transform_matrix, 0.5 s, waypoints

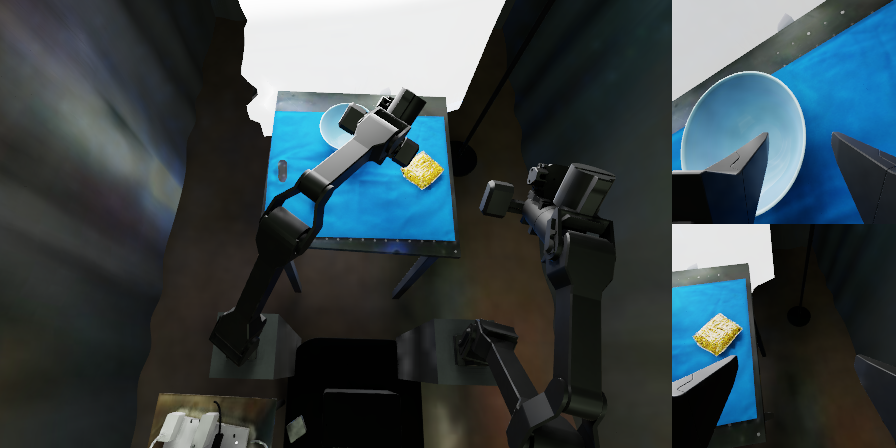R 283 -311 231, 73 -13 -68, -17 -99 0, 86. L 495 -36 110, 63 1 -77, -37 -87 -32, 44. Camera -47 57 878, 37 0 -93, 3 -100 1
right matrix: 0.667 -0.171 0.726 0.283 -0.117 -0.985 -0.125 -0.311 0.736 -0.001 -0.677 0.231; gripper: 0.086
left matrix: 0.677 -0.375 0.634 0.495 -0.494 -0.869 0.013 -0.036 0.546 -0.322 -0.773 0.110; gripper: 0.044

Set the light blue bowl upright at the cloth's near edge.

right matrix: 0.667 -0.181 0.723 0.283 -0.128 -0.983 -0.129 -0.311 0.734 -0.007 -0.679 0.231
left matrix: 0.682 -0.366 0.633 0.497 -0.490 -0.872 0.023 -0.032 0.544 -0.326 -0.773 0.110; gripper: 0.045
